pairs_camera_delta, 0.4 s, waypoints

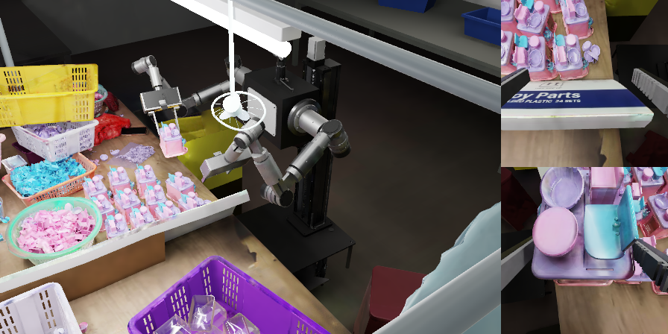R -347 -156 2035, 25 96 -8, -93 22 -31, 77. L -124 31 1719, -32 35 88, 85 -30 43, 92. Base. Camera 1278, 0 -83 -56

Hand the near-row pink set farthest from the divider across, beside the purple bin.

R: position x=+6 y=-32 z=-33 rotation rx=-0.5 ry=-3.2 rz=-2.5 grip=-41 | L: position x=+0 y=+0 z=-1 rotation rx=+0.1 ry=-0.1 rz=+0.0 | base forward=+0 left=+0 turn_left=+0.0
